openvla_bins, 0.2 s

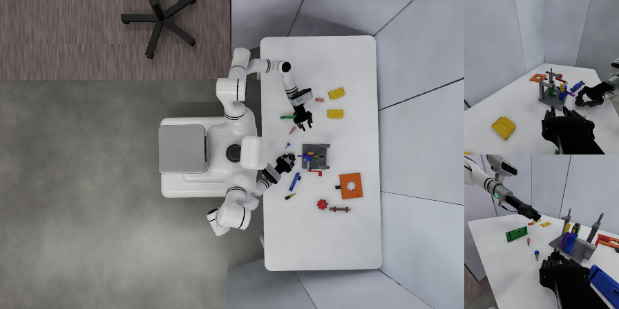R 289 19 1979, 67 -58 46, 69 72 -10, 30. L 357 -132 1911, 41 79 44, -88 47 -2, 21. Camera 2007, 0 -3 -100

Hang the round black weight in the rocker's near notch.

136 128 127 129 127 128 83 128 128 128 128 128 128 97
